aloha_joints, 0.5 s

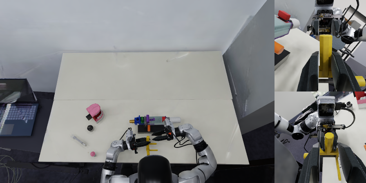R joints -34 -46 19 -8 59 48 64, 225 -24 156, -15 98 -16, 85 4 -53, 25. L joints -6 24 -4 -16 -44 37 -63, 210 8 127, 13 -98 15, -85 -3 52, 15. Camera -9 57 1138, 45 0 -89, -2 -100 -1
[-0.099, 0.424, -0.066, -0.285, -0.762, 0.639, -1.094, 0.19, -0.591, -0.810, 0.329, -0.132, 1.035, 0.840, 1.118, 0.31]

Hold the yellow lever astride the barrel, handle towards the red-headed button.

[-0.099, 0.424, -0.066, -0.285, -0.762, 0.639, -1.094, 0.00, -0.586, -0.825, 0.323, -0.123, 1.029, 0.835, 1.127, 0.32]
